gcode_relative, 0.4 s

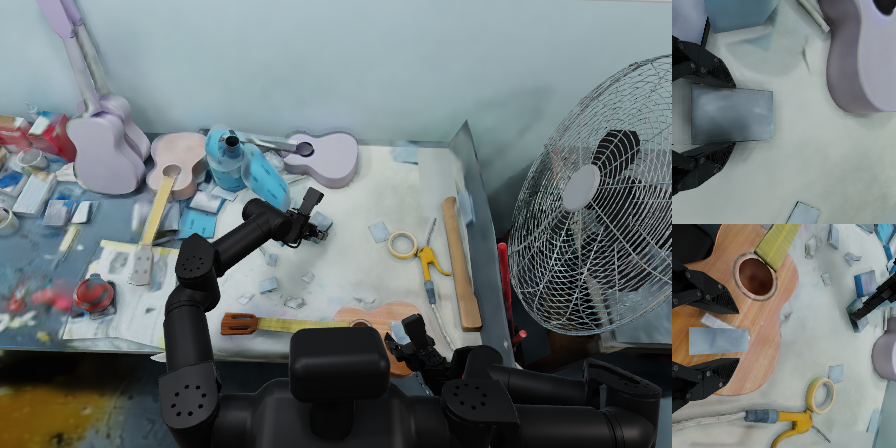R 264 -187 94, 59 24 -77, 43 -90 5, 58. L 622 73 17, 43 -25 -87, -50 -87 0, 69. Camera -44 1 1249, 49 0 -87, 3 -100 1

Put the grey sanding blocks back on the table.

T1 G91 G1 X0.3 Y0.3 Z0.2 A0.5 B-1.3 C-0.3 S58.9
T2 G91 G1 X-4.4 Y2.1 Z12.7 A0.1 B-0.1 C-0.4 S92.9
